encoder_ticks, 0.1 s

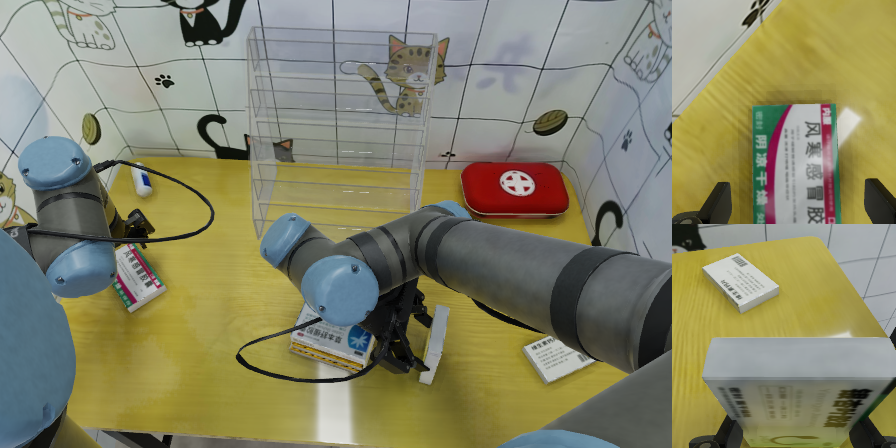R joints 118 -67 108 -96 -123 143, 368 -121 62, -19 -71 -68, -97 26 0, 72. L joints -64 -101 -124 -32 95 -17, 516 430 67, 19 18 -96, 68 -73 0, 88. Camera 76 6 755, 61 3 -79, 4 -100 -1
3393,1282,3279,956,653,3674,72,1316,898,639,1682,3127,1853,88

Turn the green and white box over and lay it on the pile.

3394,1281,3277,960,652,3675,72,1316,898,639,1682,3127,1853,87
